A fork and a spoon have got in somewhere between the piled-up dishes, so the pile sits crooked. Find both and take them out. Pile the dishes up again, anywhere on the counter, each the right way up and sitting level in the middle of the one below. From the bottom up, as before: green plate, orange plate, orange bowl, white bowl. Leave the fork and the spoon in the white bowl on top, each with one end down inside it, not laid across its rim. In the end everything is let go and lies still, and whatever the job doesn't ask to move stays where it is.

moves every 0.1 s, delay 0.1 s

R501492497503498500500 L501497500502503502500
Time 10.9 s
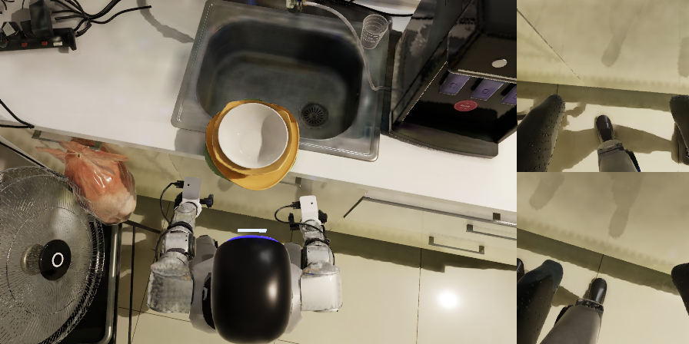C571 R545805325501585553600495506077e535730273 L450796333510578561599498487078e452723280

R503485493506496500500 L502495501505506504500
R505462496513491500488 L505486504511513508489
R506444501517488500488 L508479506514519511489
R507429503517486499484 L511471505517523514485
R504423508516486499490 L512464505519525515490
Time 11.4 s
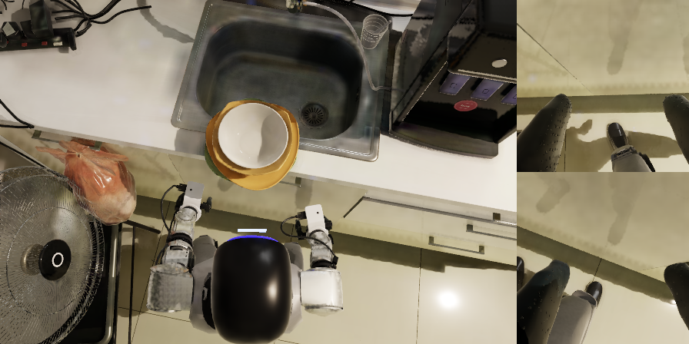C571 R547795318495579561599494515065e538732254 L451793332512573568596509473067e452727270

R503421508514487499487 L513459502519526517485
R503422506513489498492 L515455500519526517490
R504422505512491498488 L518451497519526518486
R504422504512491498492 L518449494519525518490
R504423504511491497488 L519447491518524518485
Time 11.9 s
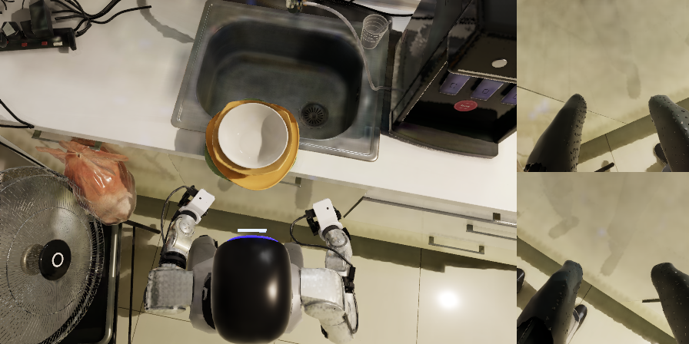C571 R548762321484567573594487533046e547727241 L456777330523558578574541447045e446728255

R504424504511492496492 L520446490518524518490
R503427510511492496488 L521445488518524518486
R503430515511492495491 L521444487518523519490
R503437528509492495491 L522443486518523519490
R504445536507493494495 L522443486518522519494
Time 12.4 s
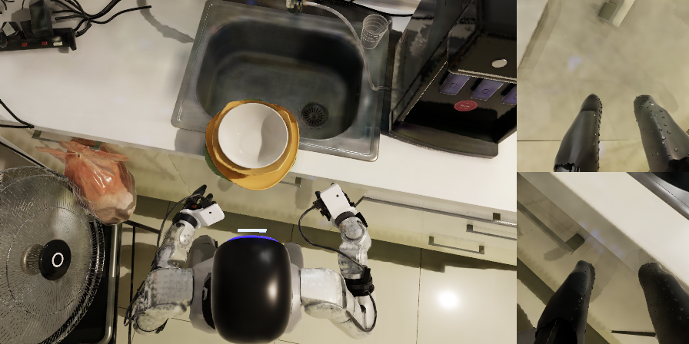C571 R547730327476554580587475543029e556723246 L465754324538547580537571441024e438724245

R504457543505494494500 L523445487518522519500
R506468545502496495500 L525446487518521519500
R505482536499498497500 L526450490517520519500
R505489527498499498500 L526454492517519518500
R505497513 L520465496513514514500
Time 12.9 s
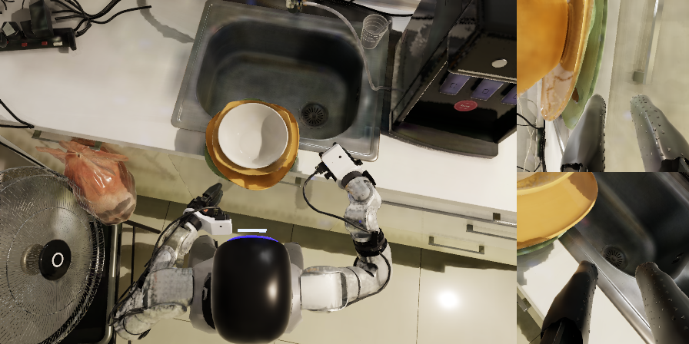C571 R545711345471550582579464550026e564716269 L477732319552539576496590456020e432720244

R506497506 L514476497509510511500
R506497502 L506488498505505506500
R506495501 L501495499502502503500
R505494501 L499498499
R505494501502502500500 L498498500
